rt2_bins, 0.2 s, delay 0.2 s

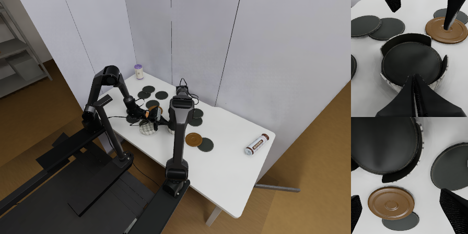R 335 -132 80, -5 -18 -98, 100 -8 -4, 99. L 279 -31 48, 49 -71 -50, -82 -57 0, 0. Camera -265 -489 890, 54 39 -74, 59 -81 0

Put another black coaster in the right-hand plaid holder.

0 143 127 126 136 125 100 0 128 128 128 128 128 128 255
